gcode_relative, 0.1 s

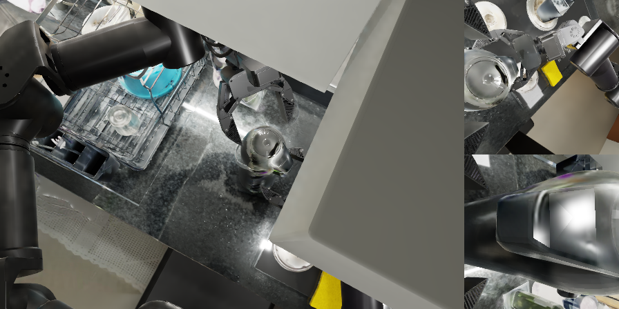R 428 21 146, 9 83 -55, 99 -11 0, 103. L 436 57 336, -40 -54 -74, -80 60 -1, 99. Camera 216 15 1012, 22 12 -97, 47 -88 0

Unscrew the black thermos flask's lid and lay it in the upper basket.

T1 G91 G1 X0.0 Y1.8 Z-1.5
T2 G91 G1 X-1.0 Y-1.5 Z-1.6 A0.0 B0.0 C0.0 S98.2
